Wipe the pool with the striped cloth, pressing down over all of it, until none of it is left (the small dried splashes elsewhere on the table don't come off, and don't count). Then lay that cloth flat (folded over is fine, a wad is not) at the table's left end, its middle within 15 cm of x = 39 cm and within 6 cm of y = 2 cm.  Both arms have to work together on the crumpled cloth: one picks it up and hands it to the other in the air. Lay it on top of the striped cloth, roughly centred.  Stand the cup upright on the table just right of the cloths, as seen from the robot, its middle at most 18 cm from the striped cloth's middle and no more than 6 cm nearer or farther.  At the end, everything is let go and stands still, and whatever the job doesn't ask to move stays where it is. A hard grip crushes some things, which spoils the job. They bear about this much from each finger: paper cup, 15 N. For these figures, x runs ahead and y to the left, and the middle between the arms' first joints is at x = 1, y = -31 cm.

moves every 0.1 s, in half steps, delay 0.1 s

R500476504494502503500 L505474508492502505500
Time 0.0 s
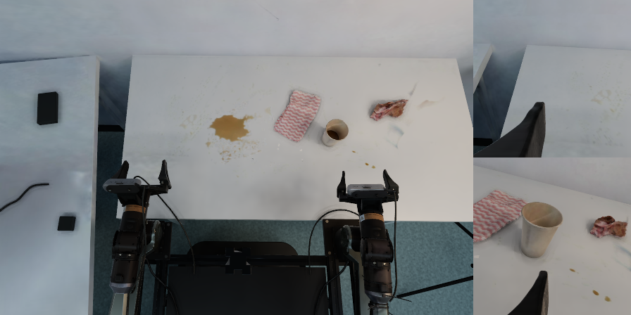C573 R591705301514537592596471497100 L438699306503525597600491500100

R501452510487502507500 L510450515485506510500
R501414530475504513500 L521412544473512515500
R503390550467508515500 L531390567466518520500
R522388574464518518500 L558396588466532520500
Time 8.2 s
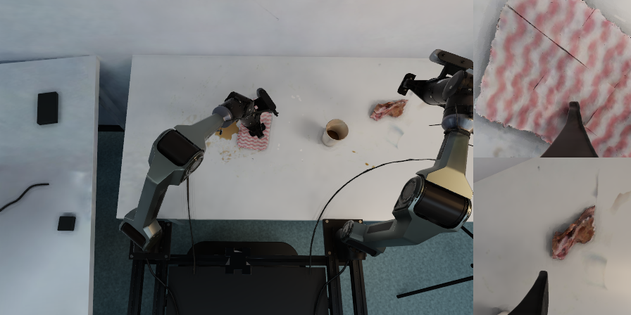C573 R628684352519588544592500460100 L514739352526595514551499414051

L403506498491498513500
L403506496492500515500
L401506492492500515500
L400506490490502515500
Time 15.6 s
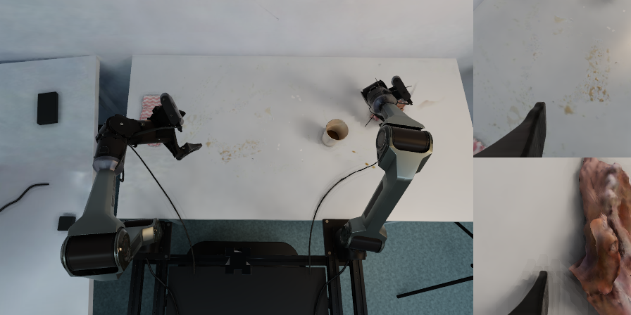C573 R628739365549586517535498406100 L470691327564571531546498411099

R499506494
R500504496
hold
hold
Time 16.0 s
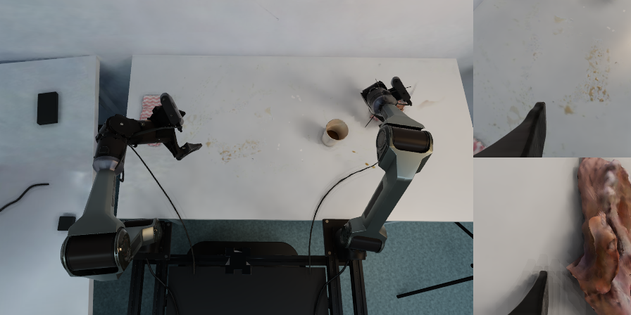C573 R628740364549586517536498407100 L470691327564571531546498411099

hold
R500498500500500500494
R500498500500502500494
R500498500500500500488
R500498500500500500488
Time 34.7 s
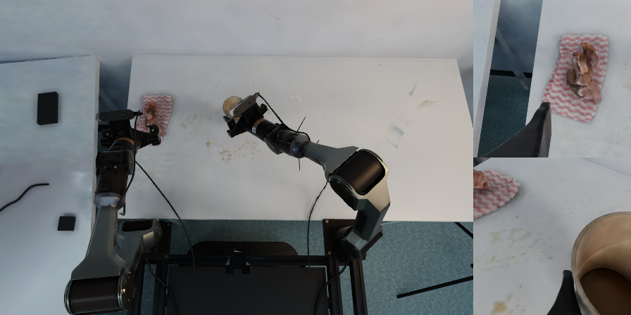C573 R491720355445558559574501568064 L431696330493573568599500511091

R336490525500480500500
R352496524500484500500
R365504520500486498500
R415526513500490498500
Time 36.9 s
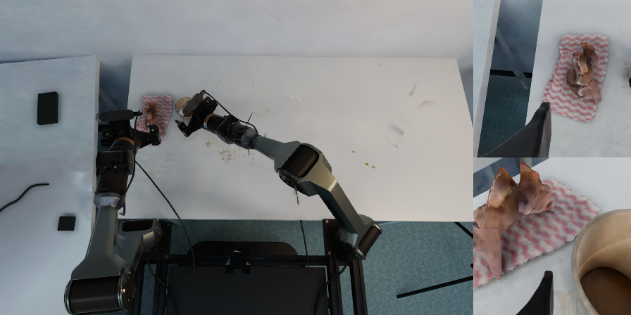C573 R459732360438559551564501577094 L431696330493573568599500511091

R500492502
R500492502
R500494500
R520476484
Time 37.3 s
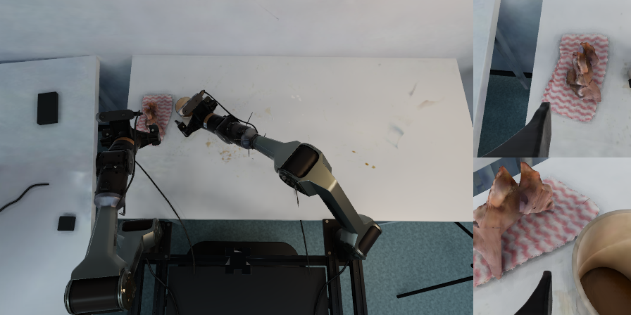C573 R459732360438559551564500577094 L431696330493573568599500511091

R539460468
R567426445
R581400433
R580390435
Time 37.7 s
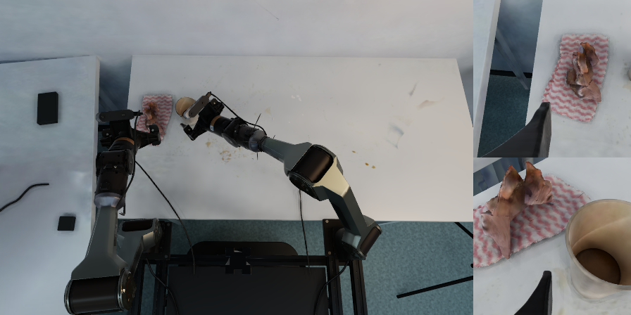C573 R469722352439561551564500577094 L431696330493573568599500511091

R568392443
R552418458
R541446466
R526480479
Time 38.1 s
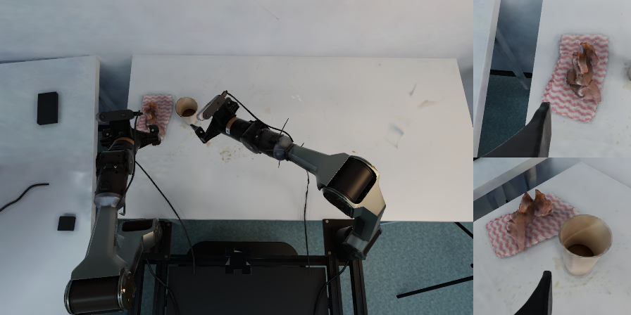C573 R477704344437557552564500577094 L431696330493573568599500511091

R517500488
R509510493
R508510495
R506508495
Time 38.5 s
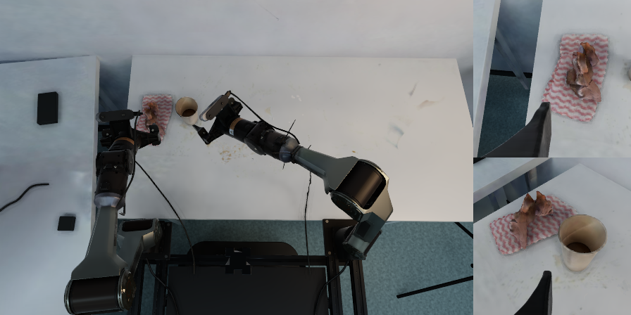C573 R479703343437557552564500577094 L431696330493573568599500511091

R506508495
R506506497
R504504498
hold
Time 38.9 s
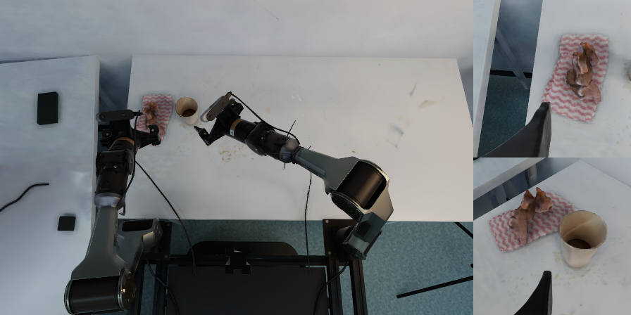C573 R479704343437558552564500577094 L431696330493573568599500511091

hold
hold
hold
hold
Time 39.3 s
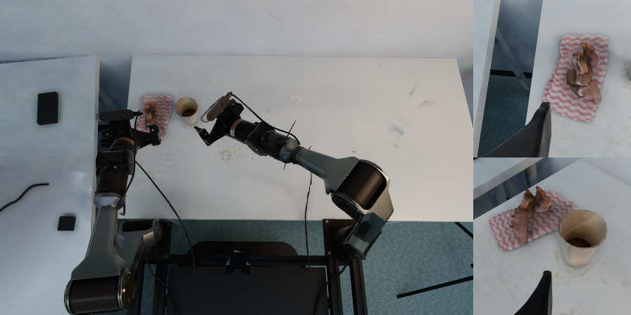C573 R479704343437559552564500577094 L431696330493573568599500511091

hold
hold
hold
hold
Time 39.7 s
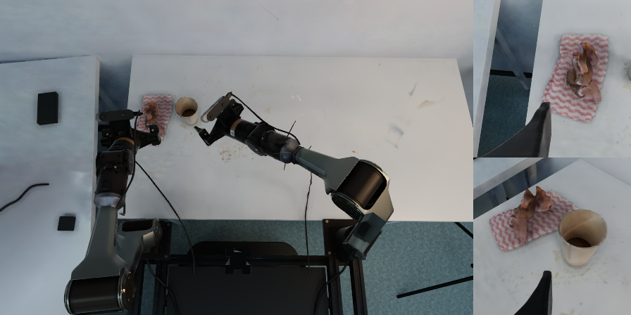C573 R479704343437559552564500577094 L431696330493573568599500511091

hold
hold
hold
hold
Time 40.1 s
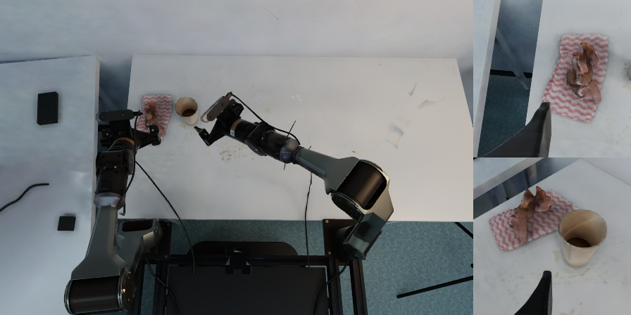C573 R479704343437559552564500577094 L431696330493573568599500511091

done
